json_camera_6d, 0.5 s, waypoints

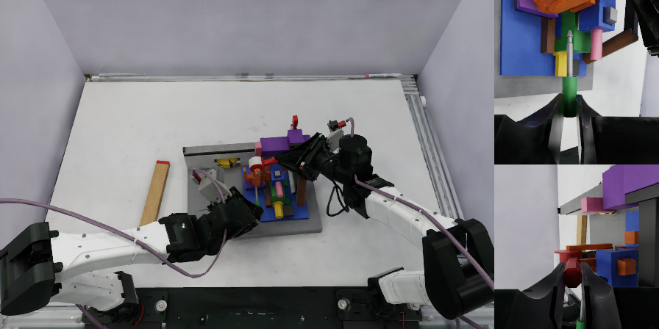R 89 -16 912, -72 -38 58, 39 48 79, 16. L 19 109 872, 40 -37 84, 72 -44 -53, 14. Camera 954, 0 -52 -86
{"right": {"position": [0.089, -0.016, 0.912], "rotation": [0.583, -0.788, 0.197, 0.386, 0.482, 0.787], "gripper": 0.016}, "left": {"position": [0.019, 0.109, 0.872], "rotation": [-0.572, -0.816, -0.089, 0.719, -0.445, -0.535], "gripper": 0.014}}

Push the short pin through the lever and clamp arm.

{"right": {"position": [0.089, -0.016, 0.912], "rotation": [0.583, -0.787, 0.199, 0.384, 0.484, 0.786], "gripper": 0.000}, "left": {"position": [0.029, 0.094, 0.857], "rotation": [-0.598, -0.797, -0.084, 0.680, -0.450, -0.579], "gripper": 0.000}}
